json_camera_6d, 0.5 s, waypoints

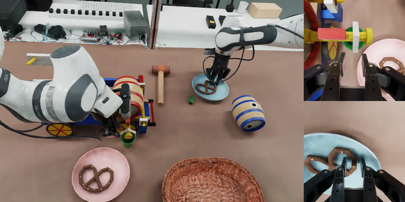R 345 -98 1104, -7 82 57, 97 -9 24, 29. L -126 107 714, 20 62 76, 11 75 -65, 28. Camera 745, 10 -66 -75
{"right": {"position": [0.345, -0.098, 1.104], "rotation": [-0.248, -0.565, 0.787, 0.966, -0.086, 0.243], "gripper": 0.029}, "left": {"position": [-0.126, 0.107, 0.714], "rotation": [0.974, -0.213, -0.081, 0.111, 0.754, -0.648], "gripper": 0.028}}

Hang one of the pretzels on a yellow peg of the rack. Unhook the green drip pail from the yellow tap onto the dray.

{"right": {"position": [0.348, -0.094, 1.100], "rotation": [-0.243, -0.564, 0.789, 0.968, -0.086, 0.236], "gripper": 0.029}, "left": {"position": [-0.120, 0.117, 0.725], "rotation": [0.974, -0.210, -0.085, 0.107, 0.758, -0.644], "gripper": 0.028}}
